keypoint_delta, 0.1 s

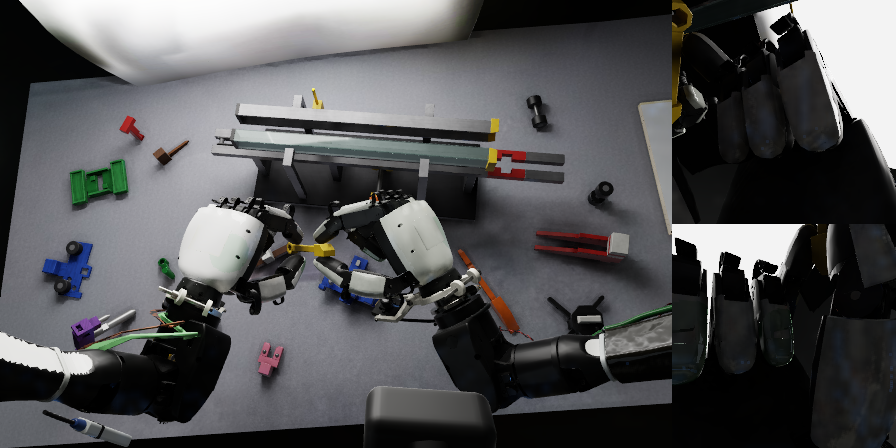R -88 657 167, -94 -32 -9, -1 29 -96, 13, tips 49 92 66, 50 54 71, 23 76 8, 36 74 -7, 49 74 -22. L -122 690 177, 87 46 16, -1 -30 95, 13, tips 27 -98 62, 26 -59 64, 13 -81 3, 28 -79 -10, 44 -78 -23. Camera 852, -10 95 29, 99 11 0

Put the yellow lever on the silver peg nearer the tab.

R500500500500504488500496512 L487495497501499505500502494i500499500
